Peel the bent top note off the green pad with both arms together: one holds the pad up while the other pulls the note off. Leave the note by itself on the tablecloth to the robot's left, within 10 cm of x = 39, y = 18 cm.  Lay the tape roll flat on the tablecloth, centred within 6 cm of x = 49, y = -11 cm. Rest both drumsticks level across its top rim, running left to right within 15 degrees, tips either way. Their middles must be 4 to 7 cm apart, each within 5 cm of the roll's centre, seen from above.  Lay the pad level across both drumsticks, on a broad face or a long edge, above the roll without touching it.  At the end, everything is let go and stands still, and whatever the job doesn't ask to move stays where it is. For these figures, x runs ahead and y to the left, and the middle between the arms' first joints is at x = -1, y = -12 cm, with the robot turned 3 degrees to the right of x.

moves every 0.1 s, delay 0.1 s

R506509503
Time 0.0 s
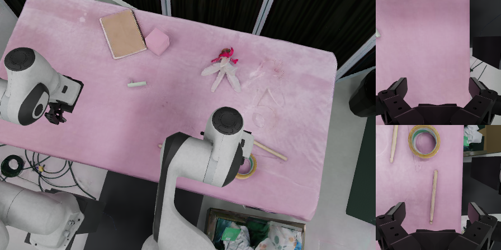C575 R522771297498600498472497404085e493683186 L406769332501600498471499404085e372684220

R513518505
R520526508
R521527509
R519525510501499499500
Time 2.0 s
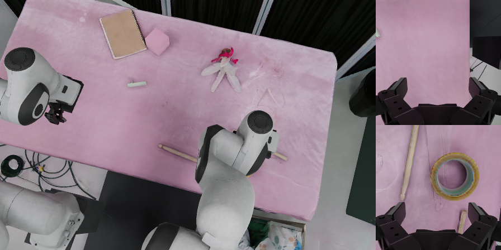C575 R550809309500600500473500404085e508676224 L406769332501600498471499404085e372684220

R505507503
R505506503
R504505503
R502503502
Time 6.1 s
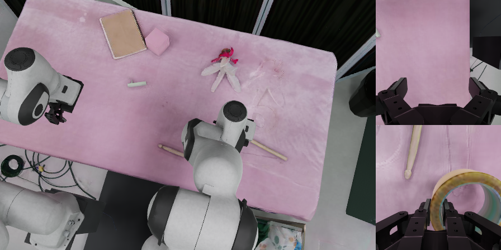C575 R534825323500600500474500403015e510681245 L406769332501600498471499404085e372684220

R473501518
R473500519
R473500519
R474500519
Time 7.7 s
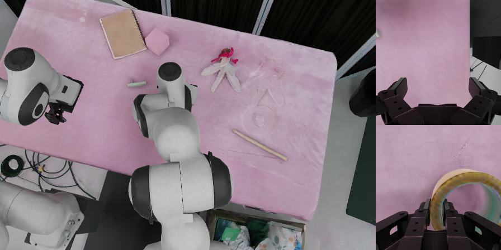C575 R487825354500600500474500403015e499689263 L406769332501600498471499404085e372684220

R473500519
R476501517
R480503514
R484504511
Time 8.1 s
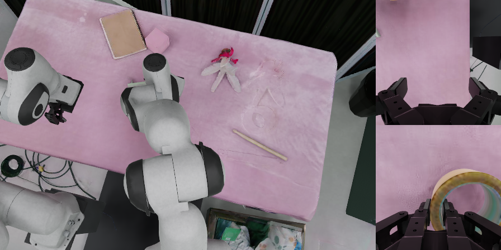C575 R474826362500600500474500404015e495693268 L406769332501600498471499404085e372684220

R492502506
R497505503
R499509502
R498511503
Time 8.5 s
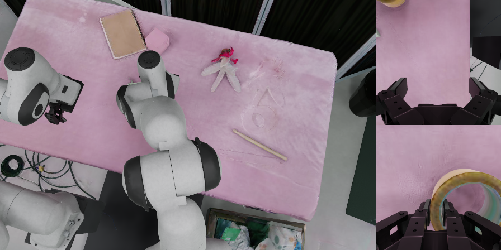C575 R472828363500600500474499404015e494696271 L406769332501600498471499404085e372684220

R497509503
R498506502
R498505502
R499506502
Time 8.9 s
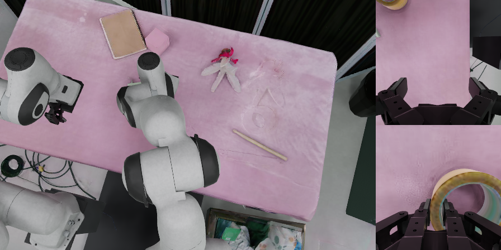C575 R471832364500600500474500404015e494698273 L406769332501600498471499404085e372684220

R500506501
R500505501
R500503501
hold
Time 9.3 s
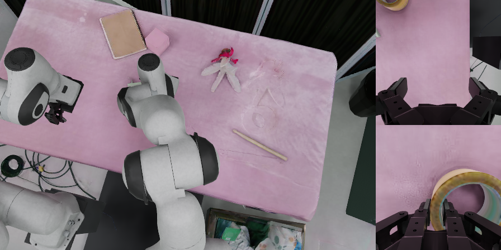C575 R471834364500600500474500404015e493699274 L406769332501600498471499404085e372684220

hold
hold
R500500501500500500525
R500499500500500500525
R500499500500500500524
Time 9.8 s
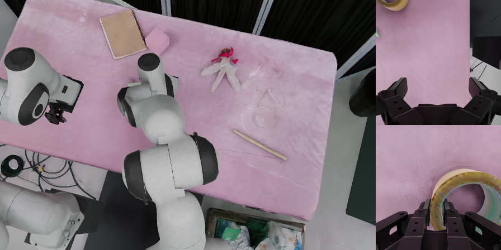C575 R471833364500600500474500404024e493699274 L406769332501600498471499404085e372684220

R500499499500500500516
R500487499500500500507
R500474499
R503463492
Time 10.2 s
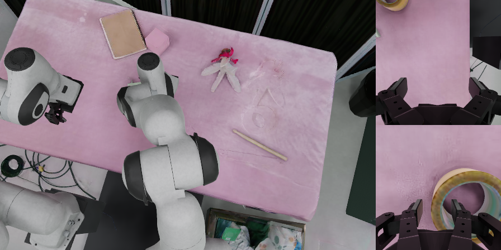C575 R471831365500600500474500404040e493697273 L406769332501600498471499404085e372684220

R505463485
R511478476499501501500
R514491471
R516500467500501501500
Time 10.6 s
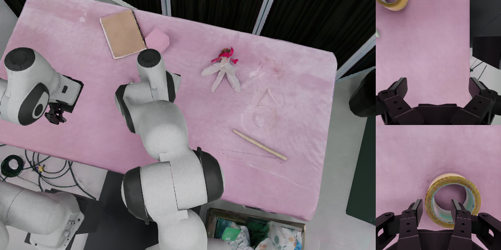C575 R476818357500600499472499404040e496689261 L406769332501600498471499404085e372684220

R514498468501502501500
R514496468
R515496469500501500500
R516498470500502500500
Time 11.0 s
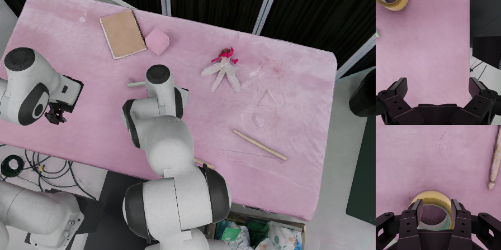C575 R481817345500600499470499404040e498684253 L406769332501600498471499404085e372684220

R515498469
R515497469501502501500
R515497469
R516498469501501500500
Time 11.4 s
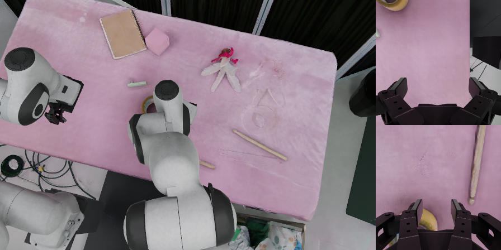C575 R489816331500600499467499405040e500679241 L406769332501600498471499404085e372684220

R516498469500502500500
R515497469
R515497471501501501500
R509498482
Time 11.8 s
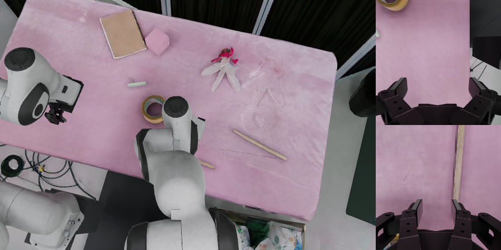C575 R496815318500600499465499406040e501677231 L406769332501600498471499404085e372684220

R507499485
R506499486500501500500
R509499483
R508498486
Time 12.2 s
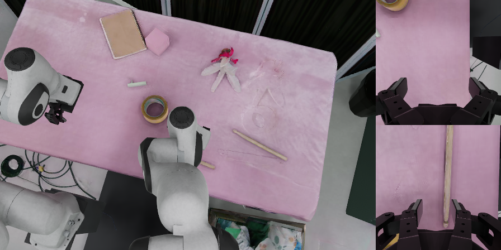C575 R499815312500600500464500407040e501676225 L406769332501600498471499404085e372684220

R504499493
R503499494
R503499493
R505499492
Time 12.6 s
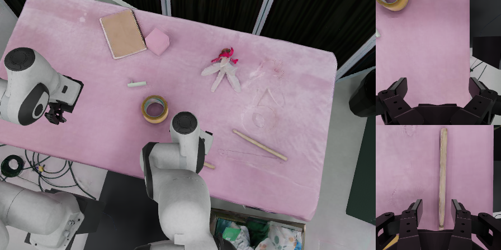C575 R500815310500600500464500407040e502676222 L406769332501600498471499404085e372684220

R505499492500501500500
R504499493
R504499493
R503499495
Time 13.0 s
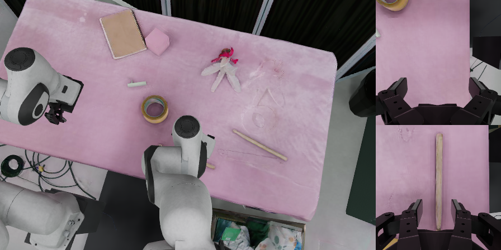C575 R501815307500600500463500407040e502676219 L406769332501600498471499404085e372684220

R502500497
hold
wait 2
R499509500
R498519501
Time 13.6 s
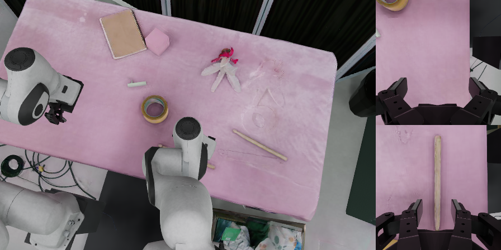C575 R502815306500600500463500407040e502676219 L406769332501600498471499404085e372684220

R496530503
R496532503
R496530503
R497529503
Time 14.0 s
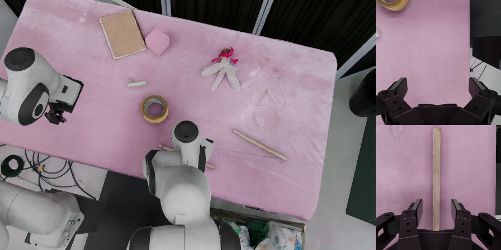C575 R501828306500600500463500407040e502678234 L406769332501600498471499404085e372684220

R499527503
R500524502
R500517502
R500513501
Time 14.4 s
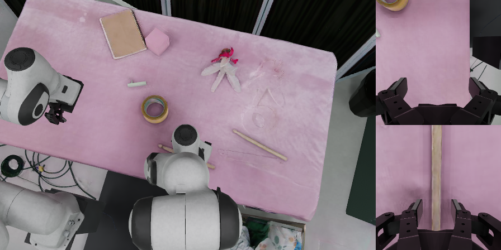C575 R500838307500600500463500407040e502681245 L406769332501600498471499404085e372684220

R500507501500501500460
R501503501500501500460
R501500502500500500464
R501500501500500500473
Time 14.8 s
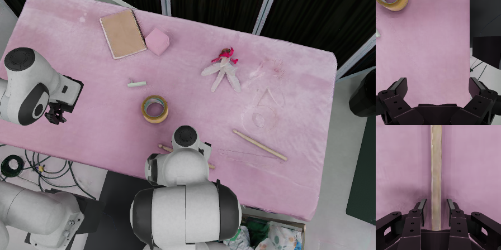C575 R500839307500600500463500407019e502682249 L406769332501600498471499404085e372684220

R500501500500500500481
R500501500500500500487
R500492500500500500487
R500482500500500500487
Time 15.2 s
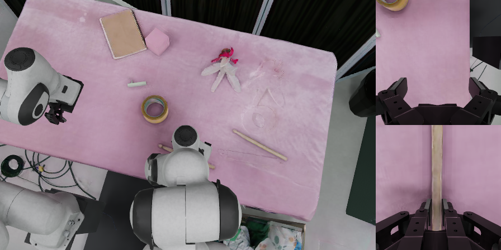C575 R500839307500600500463500407014e502681245 L406769332501600498471499404085e372684220

R498467504
R495459506
R491464510
R490471511
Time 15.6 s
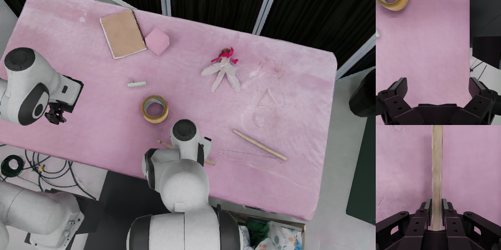C575 R499826309500600500463500407014e501678235 L406769332501600498471499404085e372684220

R493488507
R498497501
R500501498
hold
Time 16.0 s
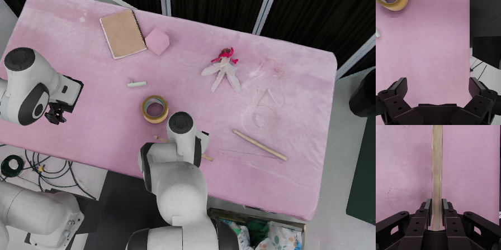C575 R497821311500600499463499407014e501677230 L406769332501600498471499404085e372684220

hold
hold
R494500510
R488499520500498500490
R483500528500497500490
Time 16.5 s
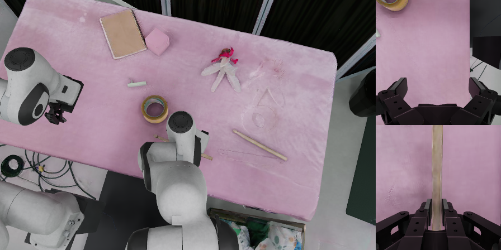C575 R495820315500600501464500407014e501677232 L406769332501600498471499404085e372684220

R483500528
R485499528499498500490
R485499528499497500490
R484500529499497500490
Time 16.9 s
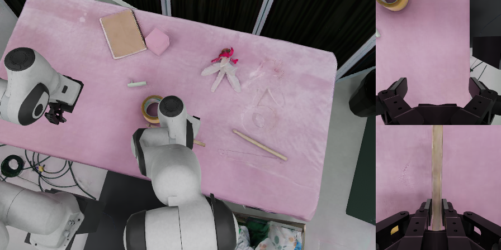C575 R488820327499600500468500405014e499679241 L406769332501600498471499404085e372684220

R485500528
R484499528499498499490
R484499528500497499490
R484500528
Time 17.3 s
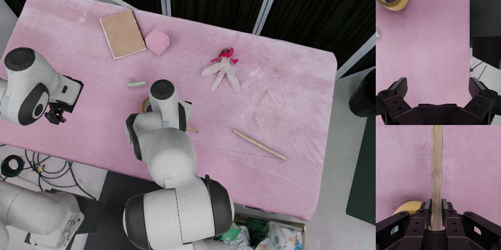C575 R482820338499600500471500404014e498682249 L406769332501600498471499404085e372684220

R485500528500498500490
R485499529499497499490
R484499529499497499490
R491500517
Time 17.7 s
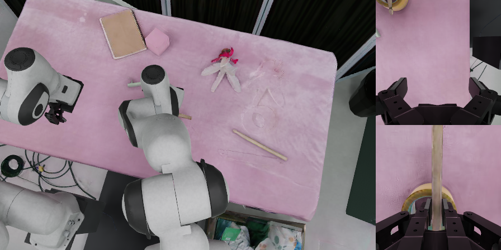C575 R474819351500600500475500403014e496686258 L406769332501600498471499404085e372684220

R493502514
R493502514500499500490
R489502519
R494502510
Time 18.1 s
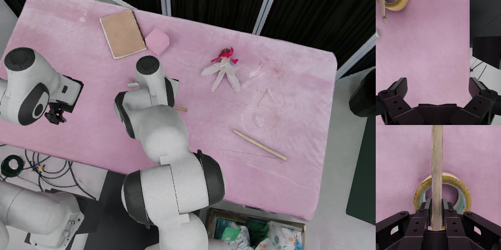C575 R471820357499600500476500403014e495689262 L406769332501600498471499404085e372684220

R498505504499499499490
R500509501
R499511503
R498509504
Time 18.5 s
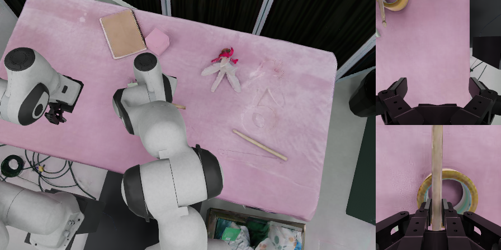C575 R470823358499600499477499403014e495691266 L406769332501600498471499404085e372684220

R499506503
R499504502
R500506502
R500507502
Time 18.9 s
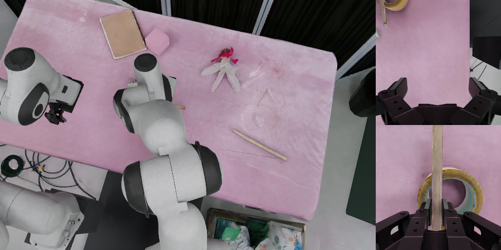C575 R469825359499600499477499403014e494693268 L406769332501600498471499404085e372684220

R500506501
R500503501
hold
hold
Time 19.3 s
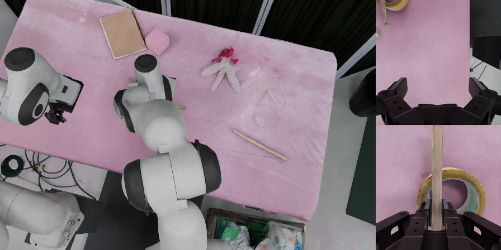C575 R469827359499600499477499403014e494694269 L406769332501600498471499404085e372684220

hold
R500500500501500500516
R500499500501500500516
R500499499500500500515
R500499499500500500507
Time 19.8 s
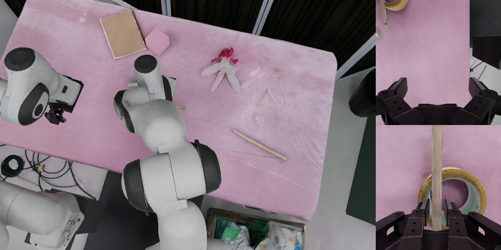C575 R469827359499600500477500403029e494693268 L406769332501600498471499404085e372684220

R501486499
R501473499
R511468494499501500507
R520475489499501500507
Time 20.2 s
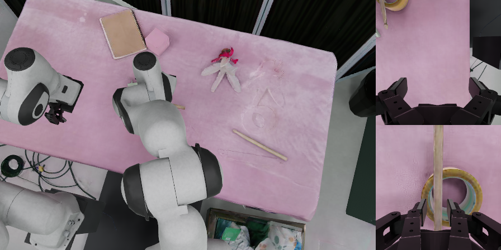C575 R470820360500600500477500403030e495691265 L406769332501600498471499404085e372684220

R530491487500502501505
R531498486
R530501486500502501500
R530500486500503500500
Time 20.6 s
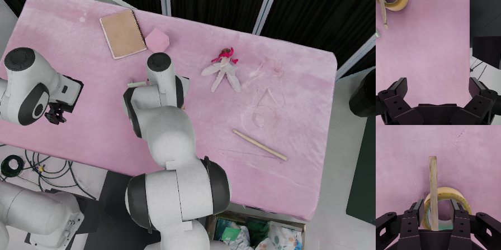C575 R483815355500600499474499404036e498686258 L406769332501600498471499404085e372684220

R530498487
R530499486501502501500
R530500486501503501500
R530500486
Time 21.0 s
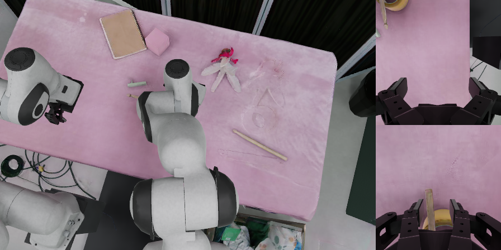C575 R498815349500600500469500405036e502684253 L406769332501600498471499404085e372684220

R530499486500502500500
R531499486500503501500
R531499486
R530500487501502501500
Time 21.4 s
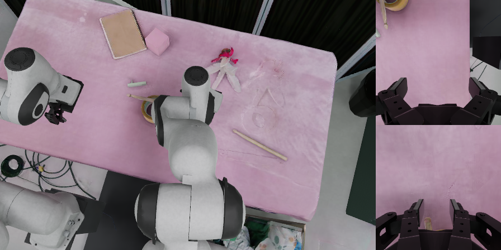C575 R512815343500600499466499406036e505682249 L406769332501600498471499404085e372684220

R529499487501503500500
R530500486
R531500486500502500500
R531500487
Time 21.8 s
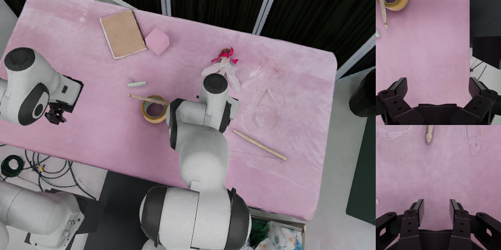C575 R523815338500600500463500407036e507681247 L406769332501600498471499404085e372684220

R530499487500502501500
R530499487501503501500
R531499486
R530500487500502500500
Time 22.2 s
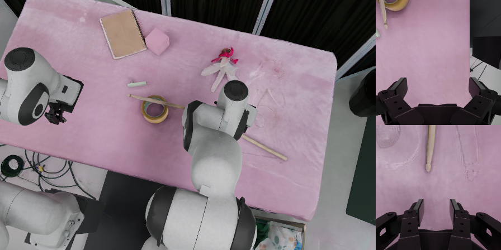C575 R537815333500600500459499409036e510681244 L406769332501600498471499404085e372684220

R530500487
R530499487500502500500
R531499487500503500500
R531499487
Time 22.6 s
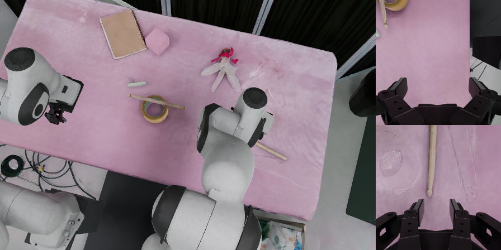C575 R552815327500600499455499411036e512680243 L406769332501600498471499404085e372684220

R531500487500502500500
R529500488
R517501494
R513500496500501501500
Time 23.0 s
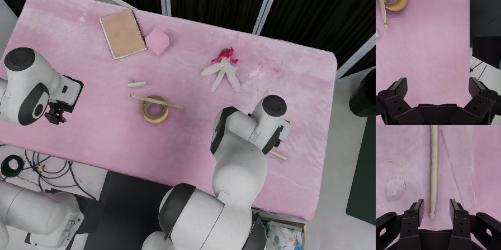C575 R564815322501600499453500412036e515681243 L406769332501600498471499404085e372684220

R514501495
R518500493501501501500
R514501495501501500500
R505500499
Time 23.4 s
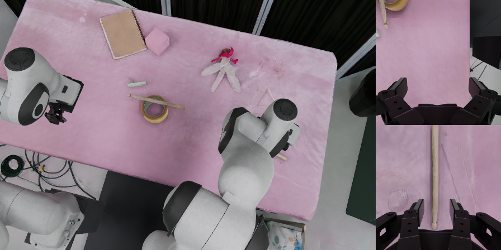C575 R570815319500600500451500413036e516681243 L406769332501600498471499404085e372684220

R504501499
R507501498500501500500
R509501497
R508500498
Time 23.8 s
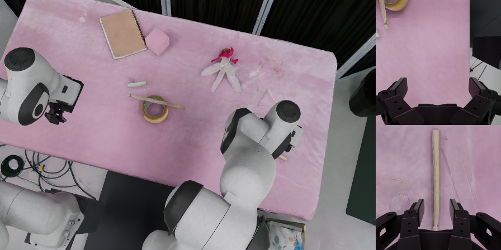C575 R573815319500600500450500413036e517681243 L406769332501600498471499404085e372684220

R506500498
R506500498
R504501498
hold
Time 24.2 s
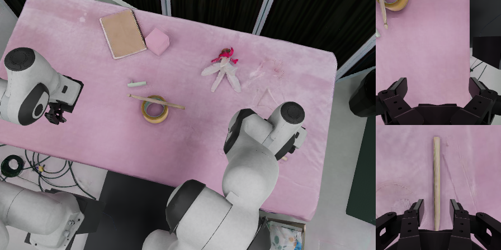C575 R575815318500600500450500413036e517681243 L406769332501600498471499404085e372684220

hold
hold
hold
hold
hold
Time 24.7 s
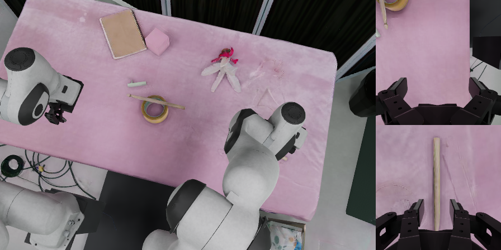C575 R575815318500600500450500413036e518681243 L406769332501600498471499404085e372684220

hold
R499510501
R497520502
R497529504
R496530504
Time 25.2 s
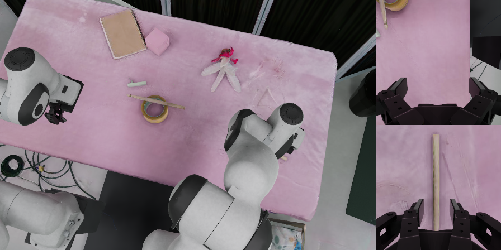C575 R574820318500600500451499413036e519683247 L406769332501600498471499404085e372684220

R497529503500499500500
R498529502
R500526502
R501522502
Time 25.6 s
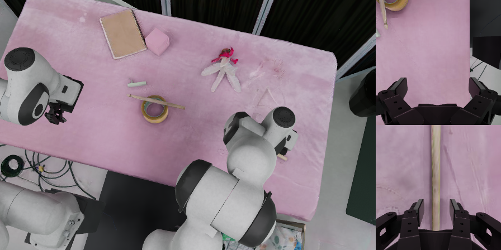C575 R572834319500600499451499413036e523688256 L406769332501600498471499404085e372684220

R501516501
R501512501
R501506500501500500464
R500501501501500500464
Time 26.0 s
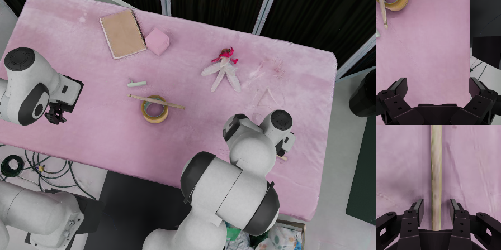C575 R572840319499600499451499413033e525691260 L406769332501600498471499404085e372684220

R500499500501500500467
R500499500500500500476
R500500499500500500485
R500500499500500500486
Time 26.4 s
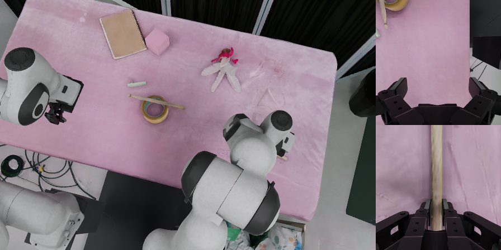C575 R573840319499600500451500413014e525691260 L406769332501600498471499404085e372684220

R500491499500500500486
R500481499
R495466501
R491460502
R486465503
